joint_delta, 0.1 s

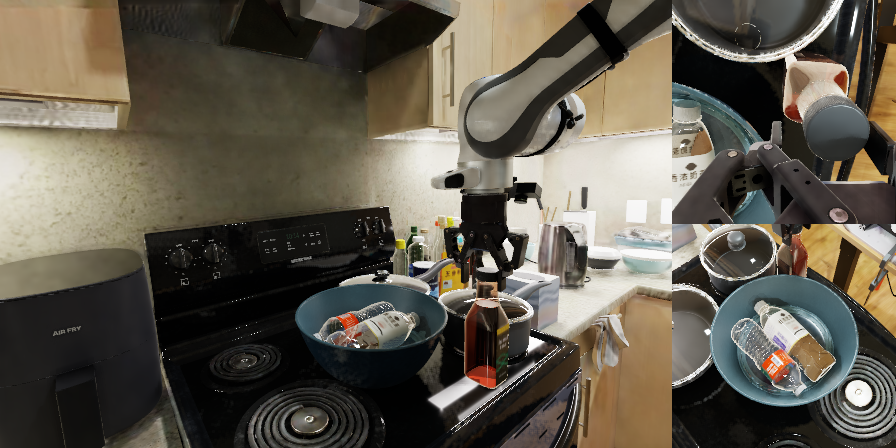R joints 6 -8 -13 -130 -3 124 -100, 497 -62 193, 1 -2 -100, -99 -10 0, 63. Camera 179 481 392, 81 -57 -14, -58 -81 -4

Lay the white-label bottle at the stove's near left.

R505479504530509451504525
